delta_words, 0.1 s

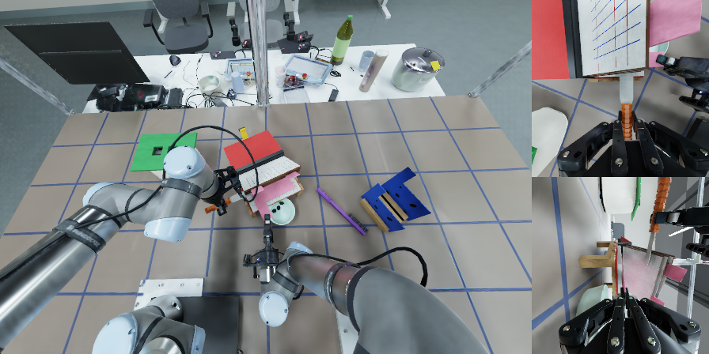R -27 716 154, -5 0 100, -1 -100 0, 3. L -185 637 192, 2 100 1, 43 0 -90, 21. Camera 810, -4 91 42, 100 5 0

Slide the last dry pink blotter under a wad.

R left 3 up 1 away 5 tipaway 0 close 3 L right 0 close 20
